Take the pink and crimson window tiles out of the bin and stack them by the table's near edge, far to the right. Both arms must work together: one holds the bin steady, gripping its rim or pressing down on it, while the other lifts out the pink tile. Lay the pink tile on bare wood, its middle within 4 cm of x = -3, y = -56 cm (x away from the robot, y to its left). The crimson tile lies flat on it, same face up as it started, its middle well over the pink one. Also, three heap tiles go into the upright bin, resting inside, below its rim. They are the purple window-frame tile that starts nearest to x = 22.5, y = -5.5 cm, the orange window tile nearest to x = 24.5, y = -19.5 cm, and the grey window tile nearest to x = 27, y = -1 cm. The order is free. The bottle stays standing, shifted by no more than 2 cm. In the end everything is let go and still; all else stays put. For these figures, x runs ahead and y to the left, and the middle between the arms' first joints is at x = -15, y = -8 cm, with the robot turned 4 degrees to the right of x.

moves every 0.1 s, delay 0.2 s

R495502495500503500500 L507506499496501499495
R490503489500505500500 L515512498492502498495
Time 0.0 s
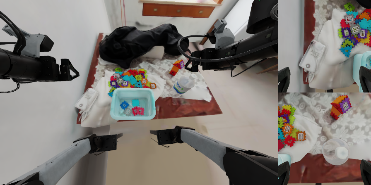C565 R565563311498587549600499507098 L430565299497588547600499508098

R475507476500507500491 L526519499488505497488
R463506464502509500491 L532522501486505496491
R454507458503510501489 L536525502485506496487
R454509457503513501493 L537525502485506496491
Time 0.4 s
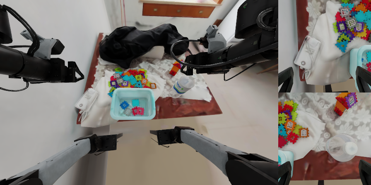C565 R558566307497588547600499507092 L436569299502592538600497502086

R452515460499513503491 L537526502486506495487
R450519465497514504494 L537526501486506495491
R447525470492514505494 L538527500486507494487
R444531474487513506500 L539527499485507493491
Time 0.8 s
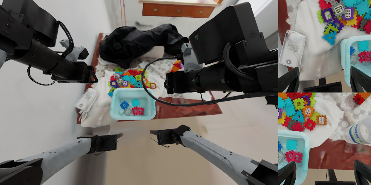C565 R537570291495589545599500511080 L448577300509597523599493492069

R444540481479512505500 L536528498485507493490
R443545485473511505500 L534528497485506494494
R446550489474509505500 L527527496486504496494
R450553491477506506500 L522527495487502497500
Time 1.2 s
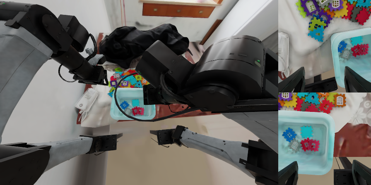C565 R518580283496596529600503505076 L459585301514599507598488484055

R468556490485504505500 L516525495489501498500
R482559490490503503500 L513524495490500499500
R495554488494502500500 L511521495493500499500
R501549489496501498500 L509520494493499499500
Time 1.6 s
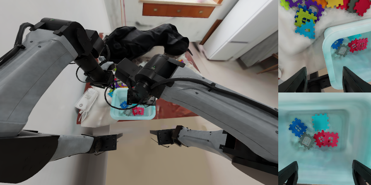C565 R504599283492599510600508498076 L465594300514599494597485482051

R505538490496501497500 L507513495495499498500
R507529491497501496500 L506507497497499498500
R504516494498501498500 L506504499
R501508496 L506503499
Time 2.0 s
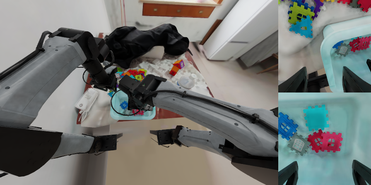C565 R504614280494600505600506497076 L466599299513598488597485483051

R499504498 L505503498
R498503499 L505503498
R499503499 L506503498
R498503499 L506502499
R498503499 L505502499
R498503499 L505502499
R498503499 L505502499
R498503499 L505502499
R499503498 L506502499
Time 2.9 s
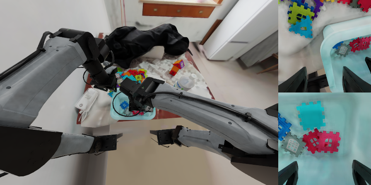C565 R505616279496600504600505497076 L466599299513598488597485483050

R500502498 L505502499
L504502499
L502502499
L502502499
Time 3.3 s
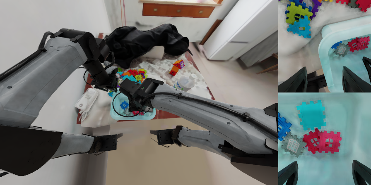C565 R505617279495600504600505496076 L467599299514598488597484483050

L502502499
L502502499
L502501499
hold
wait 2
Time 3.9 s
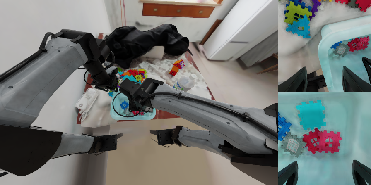C565 R505617279496600504600505496076 L467599299515598488597483483050

R499508501499502501500 L502508501
R498516501499504502500 L502516501
R500528500498504501500 L501522498
R503536500498504500500 L501523495
R506536499498503499500 L501519493498500501500
R508533497498502498500 L501514492497500501500
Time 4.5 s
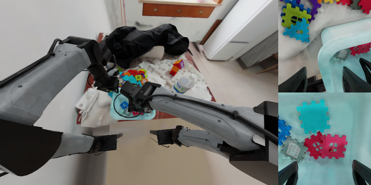C565 R504623279492600505600508494076 L468605299515598488597483483050

R508524497498501497500 L500507495
R508518497497501496500 L500503498
R505509499498501498500
R504505500
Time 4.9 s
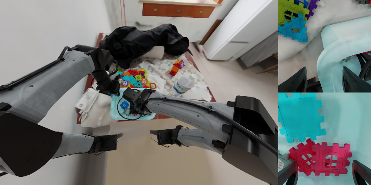C565 R505634278494600503600506494076 L468610297514598485597483484050

R503502500
R503501501
R503501501
R503501501
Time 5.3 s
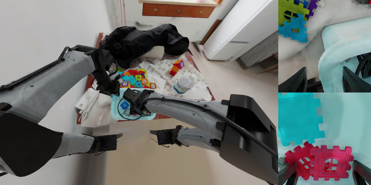C565 R505635277495600502600505493075 L468610297514598485597483484050

R503501501
R503501501
R503501501
R503501501
R503501501
R503501501
R503501501500500499495 L499499500501500500495
R503501500500500499495 L499499500501500500495
R502501500500500499494 L499499500500500500494
